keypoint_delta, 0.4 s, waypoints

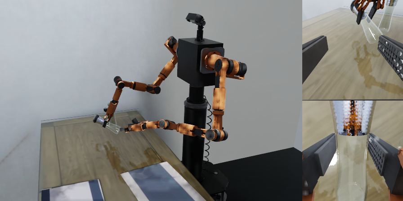R -326 874 1895, -38 93 4, 23 6 97, 43. L -173 814 1715, -74 34 57, 61 1 79, 71. Camera 956, 0 34 94, 100 0 0

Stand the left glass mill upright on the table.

R561493486446456504413452421 L500502498503500504498501496
